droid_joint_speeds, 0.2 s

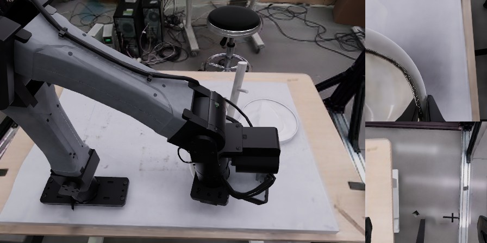R joints -13 77 99 -84 -6 -10, 273 -446 318, 47 0 -88, -2 -100 -1, 98. L joints -96 90 60 -51 -5 8, -17 96 85, 7 -18 -98, -97 22 -11, 8. Camera -223 165 563, 63 1 -77, 3 -100 1

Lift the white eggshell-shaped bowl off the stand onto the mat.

[0.00, 0.00, 0.00, 0.00, 0.00, 0.00, 0.00, -0.63, -0.68, -0.76, -0.08, -0.12, -0.66, 1.00]
